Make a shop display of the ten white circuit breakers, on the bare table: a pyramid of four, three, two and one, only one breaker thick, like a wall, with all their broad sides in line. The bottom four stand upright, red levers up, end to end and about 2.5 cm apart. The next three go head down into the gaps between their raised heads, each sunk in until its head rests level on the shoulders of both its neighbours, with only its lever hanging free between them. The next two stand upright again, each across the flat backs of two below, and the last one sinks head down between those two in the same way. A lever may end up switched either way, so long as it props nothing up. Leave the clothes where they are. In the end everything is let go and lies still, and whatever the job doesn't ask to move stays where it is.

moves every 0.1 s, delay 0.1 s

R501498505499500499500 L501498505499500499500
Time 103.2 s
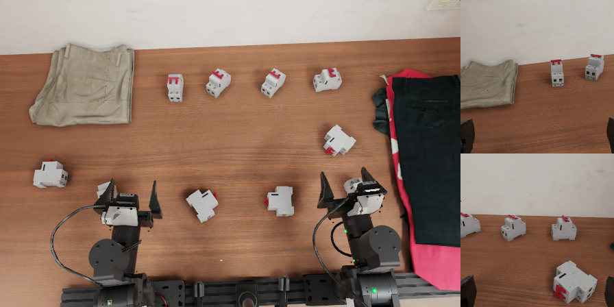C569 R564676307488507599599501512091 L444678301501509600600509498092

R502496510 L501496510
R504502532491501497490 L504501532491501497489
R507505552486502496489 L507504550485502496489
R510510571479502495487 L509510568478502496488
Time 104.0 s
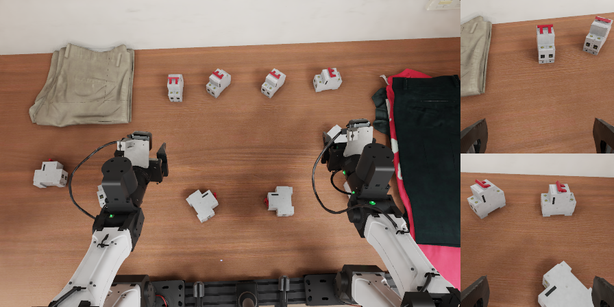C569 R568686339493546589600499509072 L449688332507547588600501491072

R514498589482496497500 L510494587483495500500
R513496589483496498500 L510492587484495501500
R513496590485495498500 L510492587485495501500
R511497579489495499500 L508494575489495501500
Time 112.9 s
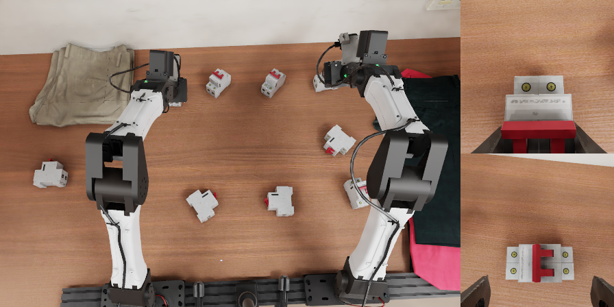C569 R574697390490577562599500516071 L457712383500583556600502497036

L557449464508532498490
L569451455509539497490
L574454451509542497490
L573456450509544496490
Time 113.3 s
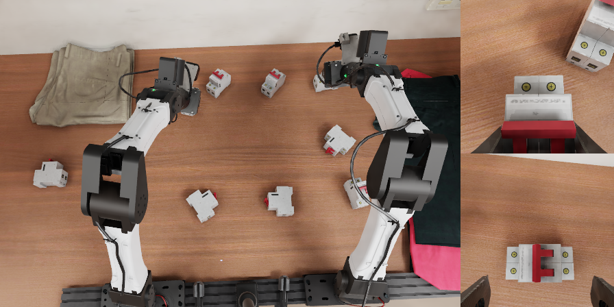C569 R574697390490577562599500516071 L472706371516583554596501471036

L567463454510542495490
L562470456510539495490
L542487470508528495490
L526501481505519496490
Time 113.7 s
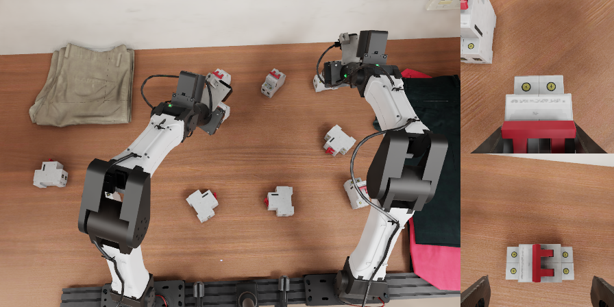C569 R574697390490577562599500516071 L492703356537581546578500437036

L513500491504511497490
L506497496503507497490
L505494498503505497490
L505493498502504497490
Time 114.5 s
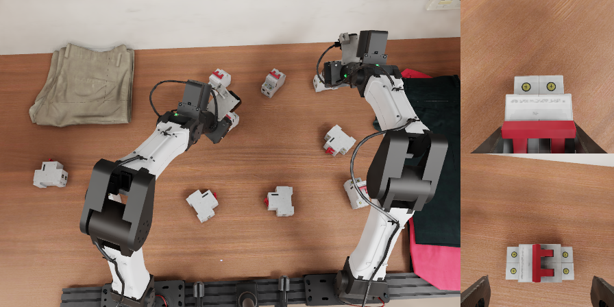C569 R574697390490577562599500516071 L496706353543579544571501430036

L504492499502504497490
L504492499502504497490
L504492499501504498490
L504492498501503498490
L504492499502503497490
L504492499502503497490
L504492499501503497490
L504492498501503498490
L504492498501503498490
L504492499501503498490
L503492499501503498490
L503492499501503498490
L504491499501503497490
L504491499501503497490
L504491499501503498490
L504491499501503498490
L504491499501503497490
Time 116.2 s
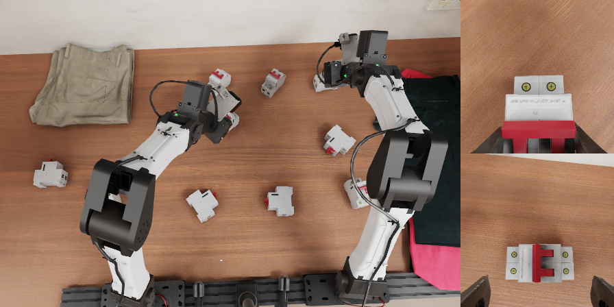C569 R574697390490577562599500516071 L496706353543579544571501429036

L504491500502503497490
L504491500502503497490
R500502503 L506496499502505496490
R499504505 L509501498502506495490
R497512508 L508509497501506496490
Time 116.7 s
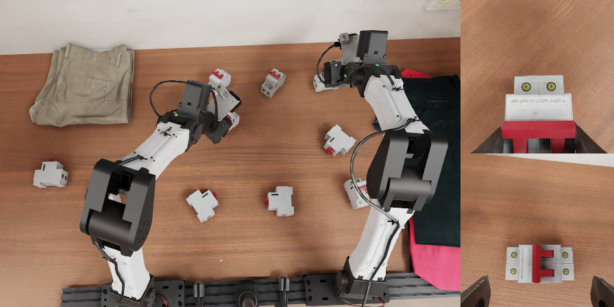C569 R574697390490577562599500516071 L497706354544578545570501429036

R496517510 L506516495500505497490
R496514507 L505511495500504497490
R497513506500500499500 L504505495500504498490
R497509507 L504499497500504497490
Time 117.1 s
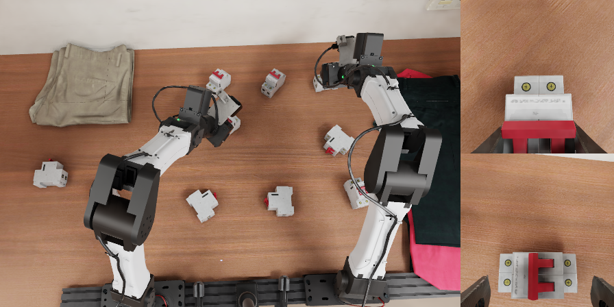C569 R574702392490578562599500516071 L497711353545578544570500428036

R497510506 L505498498500504497490
R496510504 L505498498500504497490
R496509504 L503497499501503498490
R496508504 L502496500501502499490
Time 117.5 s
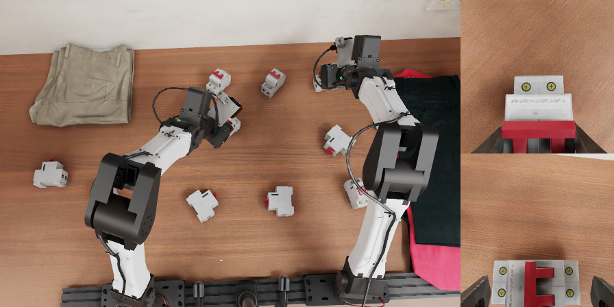C569 R575706394490577563599500516071 L497712353545578543570500428036

R496507505 L501497501
R497506503 L501497501
R498505501499500500500 L501497501
R498503500 L501497501
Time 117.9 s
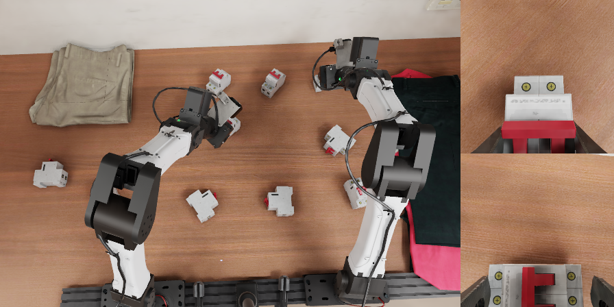C569 R575708395490577563599500516071 L497712353545578543570500428036

R498502500 L501497501
R498502499 L501497501
R498501499 L501497501
R498502499 L501497501
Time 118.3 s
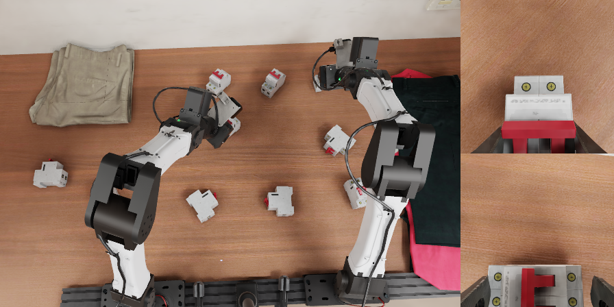C569 R575708395490577563599500516071 L497713353545578543569500427036

R498502499 L501497501
R498501499 L500497501
R498501499 L500497501
R498501499 L500497502
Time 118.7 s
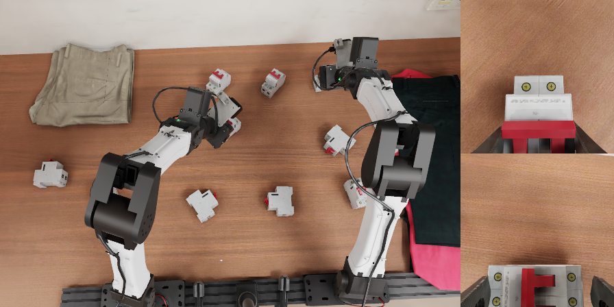C569 R575708395490577563599500516071 L497712352546578542568499427036

R498502499 L500497502
R498501499 L500497502
R498501500 L500497502
R498501500 L500497502
R498501500 L500497502
R498502499 L500497502
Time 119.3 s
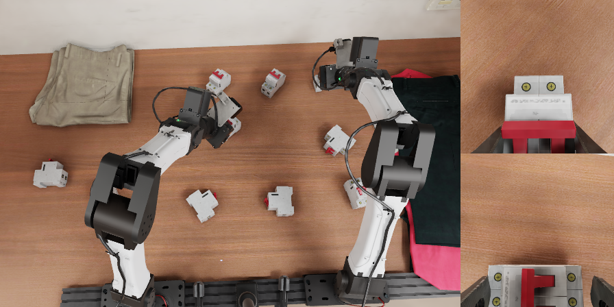C569 R575708395490577562599500516071 L497712352546578542568499427036

R498502499 L500497502
R498502499 L500497502
R498502499 L500497502
R498502499 L500497501
R498502499 L500497501
R498502499 L501497501
R499502499 L501497501
L501497501
L501497501
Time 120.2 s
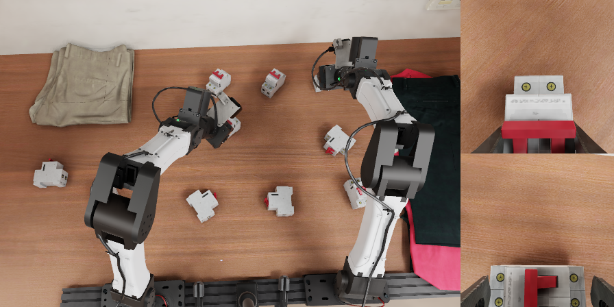C569 R574708395489577562599500517071 L497712353546578542568499427036

L501497501
R500501499500501499462 L500498501501499500540
R500501499500501500462 L500499501501499501540
R500501499500501500482 L500500501500499501533
R501501499500501500491 L500501500500499501512
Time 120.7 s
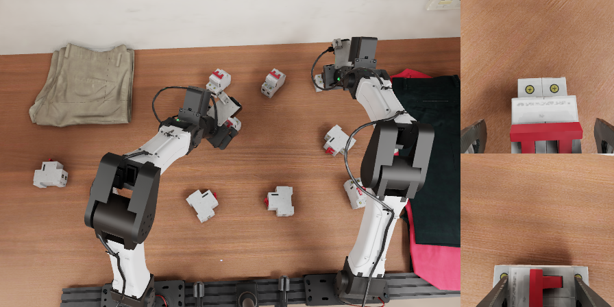C569 R574708395489577562599500517043 L497712353546578543568500427077

R501501499500501500491 L500491500502499500505
R501501499500501500491 L501483499503499499500
R501488498 L501464499506500498500
R501475497 L502446499509500496500
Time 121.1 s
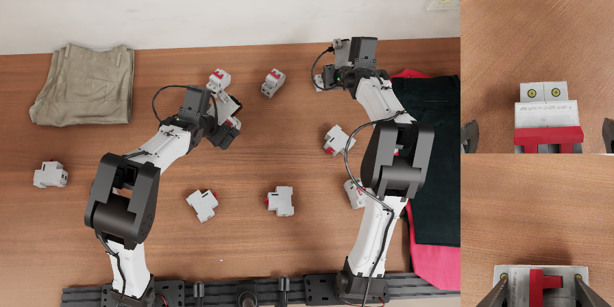C569 R574708395489578562599500517043 L497710354547577544568500427085

R500459497501500500490 L497437509511498496500
R499444500503500499490 L492439520511496496500
R483445495506495499490 L483467533503493500500
R468448491509490499490 L475493540495491503500
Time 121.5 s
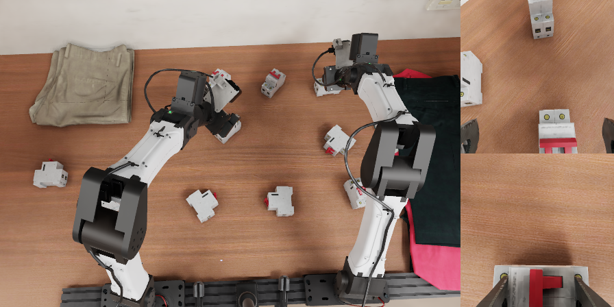C569 R573707391489583555599502517043 L497692359549570553569506428085

R446449480510484500490 L474508545491491504500
R432454471509479500490 L474522544488491504500
R425458466507476501490 L477522543489492504493
R424459464507475502490 L479518545491493503493
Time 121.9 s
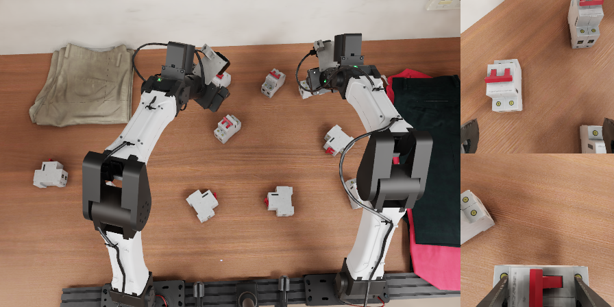C569 R556700384481582555595501531043 L489690374543575551575502433084

R426460463507474502490 L488521536495495502491
R427461462506474502490 L495528526497497502494
R434468468506476503490 L500531510496498502495
R441476475507479503490 L501528503496499502500
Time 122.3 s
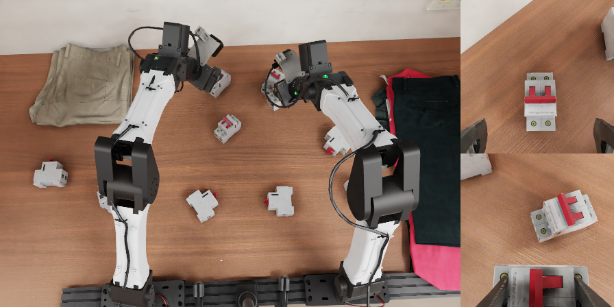C569 R531695373467581548583501555043 L486693386541576550577501436073

R463492486505486503490 L501521499497498502500
R480503495504491503490 L501517499497498502500
R492503500503495502490 L500517497496498502500
R497505500501497501490 L500518497496498502500
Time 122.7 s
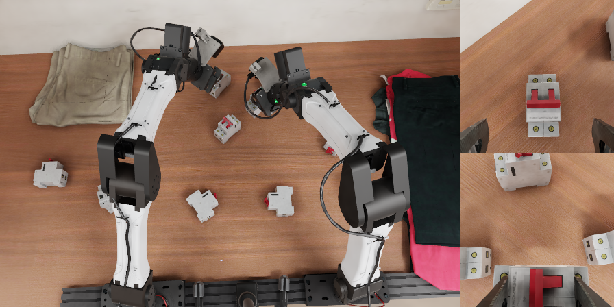C569 R518695369459579546574500567043 L486694387541576551577501436071

R499504499 L500518497496499502500
L500518496496499502500
R500497500502498502490 L500518496496498502500
R500496500502498502490 L500518496496498502500
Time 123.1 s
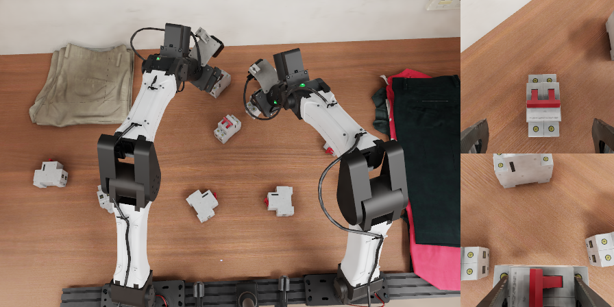C569 R518697369460580545574500567043 L486694387541576551577501436071

R500496499 L500518496496498502500
R500496498 L500518496496499502500
R500496498 L500519496496499502500
R500496498 L500518496496499502500
R500496498 L500518496495498502500
R500496499 L500518496495498502500
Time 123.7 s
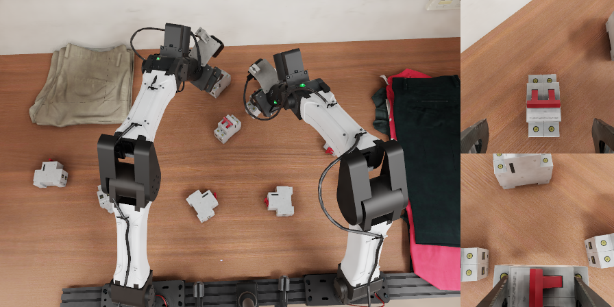C569 R517698369459580545574500567043 L486694387541576551577501436071

R499495499 L500518496496498502500
R499494500 L500518497496499502500
R499494500 L500518496496499502500
R499494500 L500518497496499502500
R499494500 L500518496496498502500
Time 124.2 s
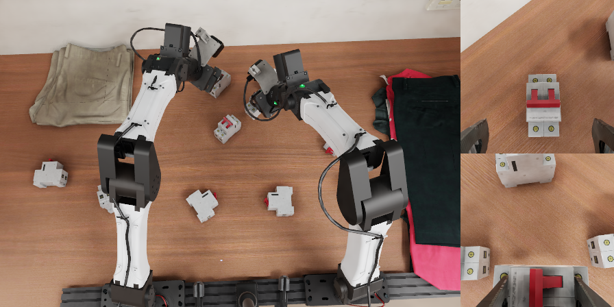C569 R517698368459580544573500568043 L486694387541576551577501436071

R500494499 L500518497496498502500
R500495499 L500518496496498502500
R501494500 L500518496496499502500
R501493501 L500518496496499502500
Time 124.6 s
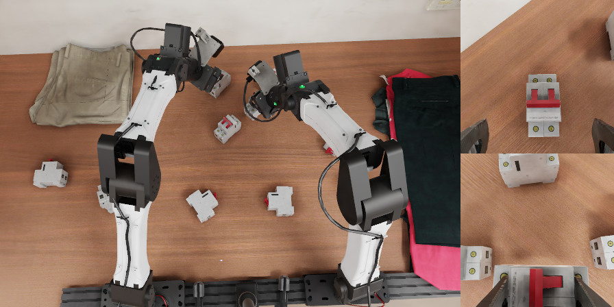C569 R517698368458579544573501569043 L486694387541576551577501436071

R501493501 L500518496496499502500
R501493501 L500518496496498502500
R501493501 L500518496496498502500
R501493501 L500518496496498502500
R501493501 L499518496496499502500
R501493501 L499518496496499502500
R499496503 L501528495494498502500
R498500505502500501490 L502539493492498503500
R494506507502499501490 L504545496493499503500
R491515508502498501490 L506546498494499502500
R490524508500497501490 L508543500495499502500
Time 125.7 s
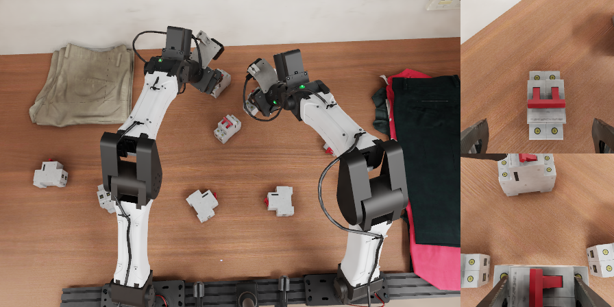C569 R516697370456576547572499569043 L486699388540577550577501437071

R490533506498497500490 L510540500495499502500
R493534502496497499490 L509538500495499502500
R495525501496498499490 L508532501497499502500
R496518500497499499490 L507523503
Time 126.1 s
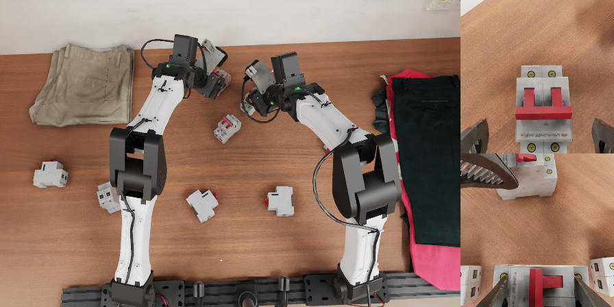C569 R514702372455576547571499570043 L488709389540578548577500436071

R496514501 L505516502
R497514501 L505515501
R497515500 L505516501
R497515500 L505515501
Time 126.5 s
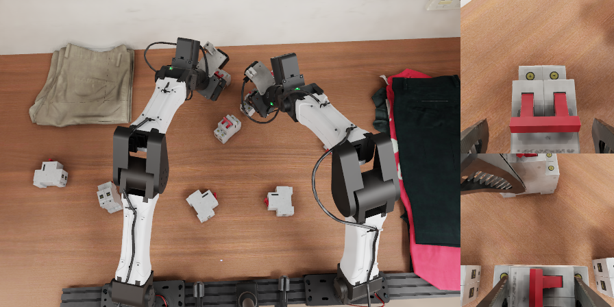C569 R514703373454576547571499571043 L488712390540578548577500436071

R497516499497499499490 L504510500
R497516498497499499490 L502505500499498500500
R497516498497499499490 L502501501
R497515498497500499490 L501502500
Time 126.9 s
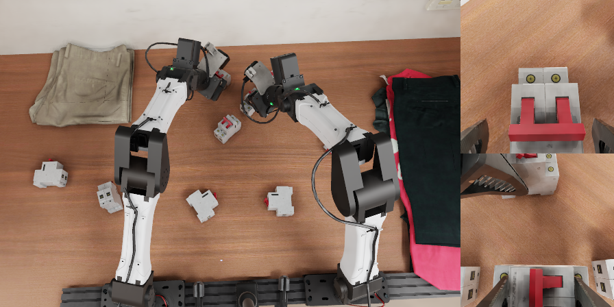C569 R514703373454576547571499571043 L489713391540578548577500436071

R497515499497500499490 L501502500
R497515499497500499490 L501505498
R497515499497500499490 L502505498
R497515499497500499490 L502505498
R497515499497500499490 L501505498
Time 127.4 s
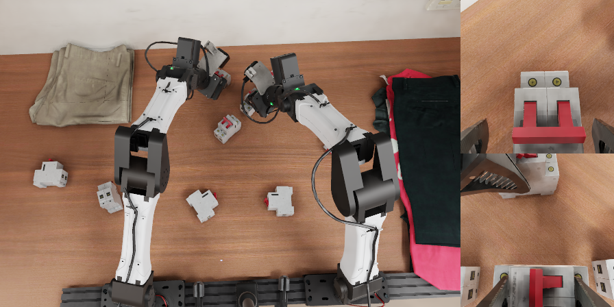C569 R514704373454576547571499571043 L489712391540578549577501437071

R497512499 L501505498
R497505500 L501505498
R498498501 L501505498
R499497501 L501505498
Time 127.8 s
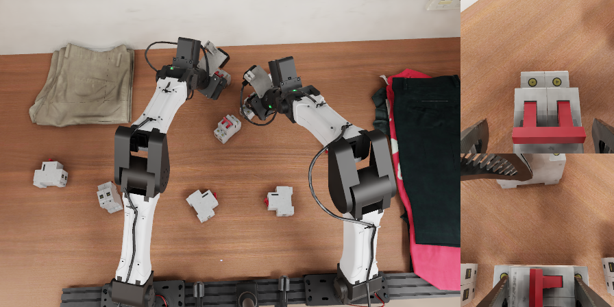C569 R514708372455577544570500571043 L489712391540578549577500437071

R499497501 L501505498
R499497501 L501505499
R499497501 L501504499
R499497501 L501504499
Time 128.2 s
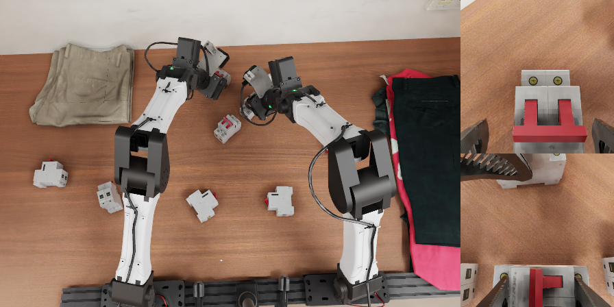C569 R514708372455577544570500571043 L489712391539578549578500437071

R499497501 L502505499
R499497501 L502505499
R499497502 L502505499
R500497502 L502505499
R500497502 L502505498
R500497502 L502505498
R500497502 L501504498
R500497502 L500504499
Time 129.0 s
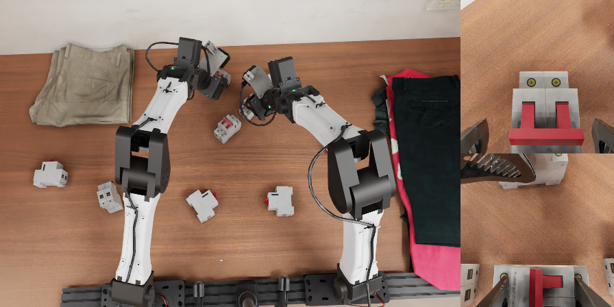C569 R513708372455577544570500571043 L489713391539578549578500437071

R500497502 L499504499
R500497502 L499504499
R500497502 L500503499
R500497502 L500503499
R500497502 L499503499500500500460
R500497502 L500503499500500500460
R500498501 L500504499500500500478
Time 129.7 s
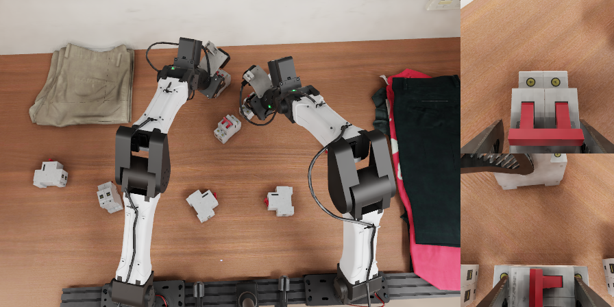C569 R513707372455577544570500571043 L489713391539578549578500437043

L499504499500500500491
L499504499500500501491
L499504499500500501491
L499504499
L499504499
R500500500500500500539 L499504499
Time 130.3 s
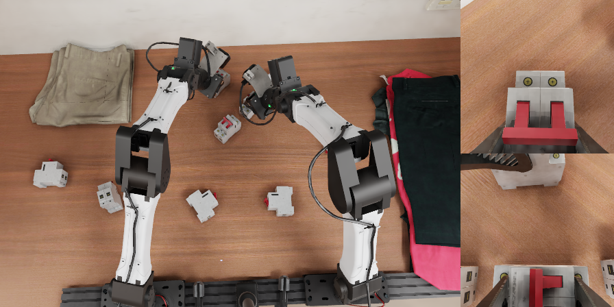C569 R513707372455577545570500571043 L489713391539578549578500437037

R500500500500500500539 L499504499
R500501499499500500522 L499490498
R501503498 L499476497
R501493498501499500500 L499459497
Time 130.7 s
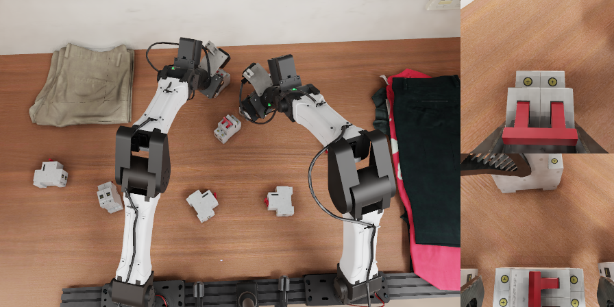C569 R513706373455577546570499571080 L489713391539579548578500438037

R500483498503499501500 L500443498503501499490
R500464497506499502500 L499434490505503498490
R500446497509499504500 L497428479506505497490
R509449498509499505500 L492415461507506496490
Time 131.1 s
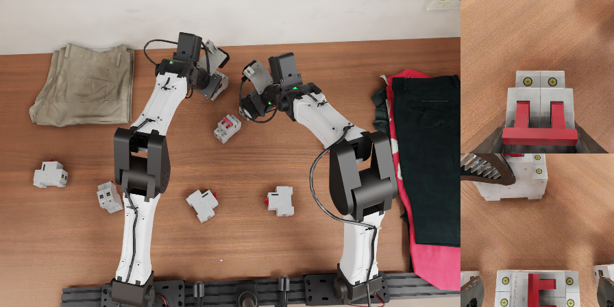C569 R513701374454574548571498571080 L488709386536583542578497438037

R518463499507499506500 L489405448509507496490
R532493505503498507500 L489412442510507496490
R546516511499498508500 L488426441511507496490
R551520514500496509500 L487455439509507496490
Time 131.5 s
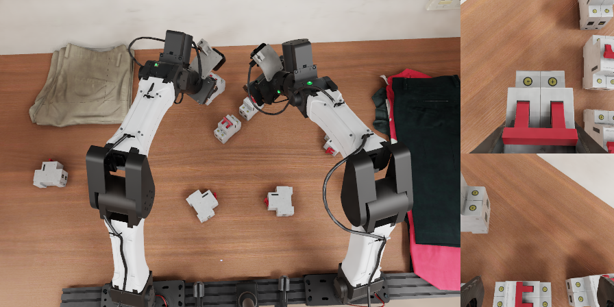C569 R518686378449564557571495570080 L485689370539582543576498435037

R547518516502493510500 L486478437507507497490
R539526514502491510495 L486502435505507497490
R534528514503490509495 L486515436505507497490
R516529511502490507494 L488524445504507497490
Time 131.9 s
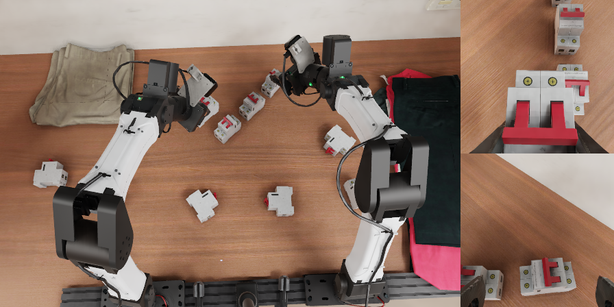C569 R535687386442555560571498570077 L481688350541580544573500432037

R500531507501490505500 L490530454504506497490
R491527502499491503500 L495529472503505497490
R489525498498493502500 L498527482501504498490
R491518497498495501500 L500513492502504498490
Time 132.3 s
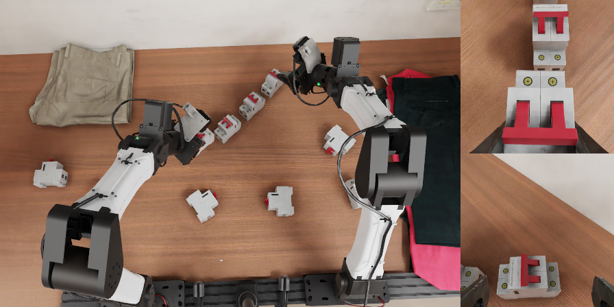C569 R538693390436551558567499574073 L478701337543579543571500429037

R493515496498496500500 L500507495501503497490
R496515496498497500500 L500504494500503498490
R498516496498497500500 L500501495501503497490
R498516496497497500500 L500499496501503497490
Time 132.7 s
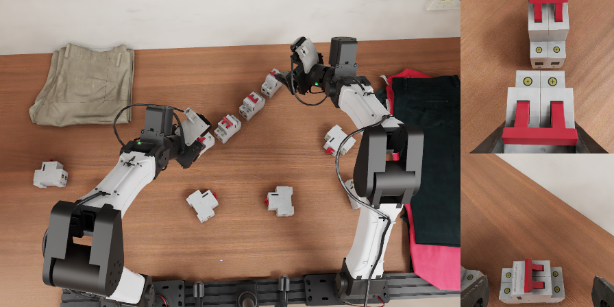C569 R536693390435550557566499575073 L478704336543579544570501429037

R498516496497497500500 L500499495501503497490
R498516496497497500500 L500499495500502498490
R499518495497498500500 L500499495500502498490
R499519494497498500500 L500499496500502498490
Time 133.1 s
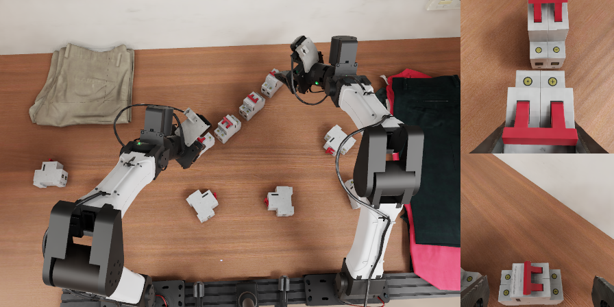C569 R536692390435549557565498576073 L478704336543579544570501429037

R499519494496498500500 L500498496500502498490
R499520494496498500500 L500498496501502498490
R499520494496498500500 L500498496501502498490
R499520494496498500500 L500499496500502498490
R499520494496498500500 L500498496500502498490
R499520494496498500500 L500498496500502498490
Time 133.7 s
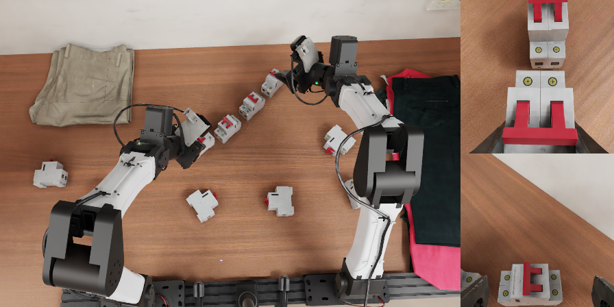C569 R536692391435549558565498576073 L478705336543579544570501429037

R499518494496498500500 L500498496501502498490
R499515494497498500500 L500498496501502497490
R500510495 L500498496500502498490
R500508495 L500498496500502498490
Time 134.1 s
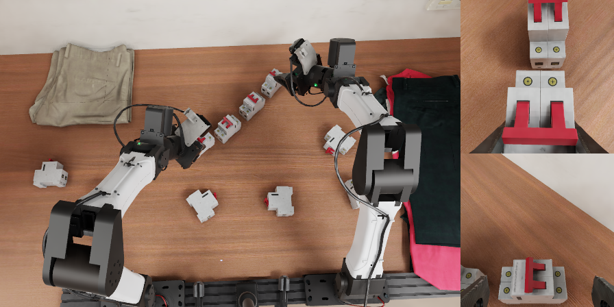C569 R535695390434550556564499577073 L478705336543579544570501429037

R501508496 L500498496500502498490
R501508496 L500498496500502498490
R501508496 L500498496501502498490
R501508496 L500498496501502498490
R501508496 L500498496500502498490
R501508496 L500498496500502498490
R501507496 L500498496501502498490
R501505497 L500498496500502498490
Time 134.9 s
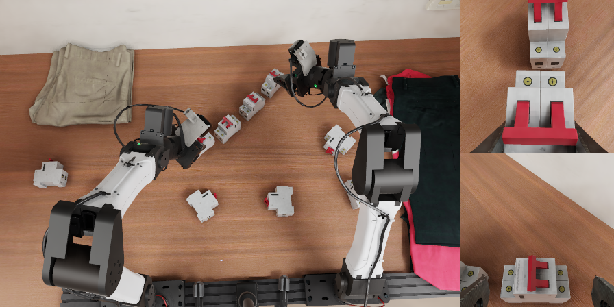C569 R535696390433550555564500577073 L478705336543579544570501429037

R501503498 L500498496500502498490
R501502499 L500498496500502498490
R501502499 L500498496500502498490
L500498496501502498490
L500498496501502498490
R499507499 L500504494500501498490
R497513499498500500500 L501511493500500498490
R494517503 L501517491500498498490
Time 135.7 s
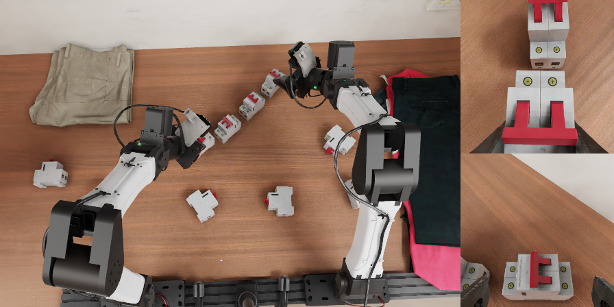C569 R535698389433551554564501577073 L478705336543578544570502429037

R491517507501501500500 L501520490499497498490
R492509507 L500514491499497498490
R491506506 L501509492498499498490
R494506507 L502504494
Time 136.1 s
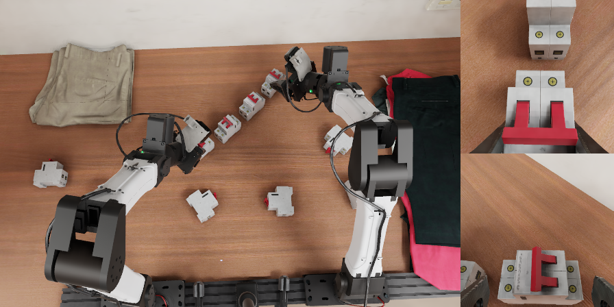C569 R533703390433551554563501578073 L478711335542578546572502431037

R494508508 L502503495
R495507508 L502503494499501498490
R496501509 L502503494
R496497510502502499500 L502501495
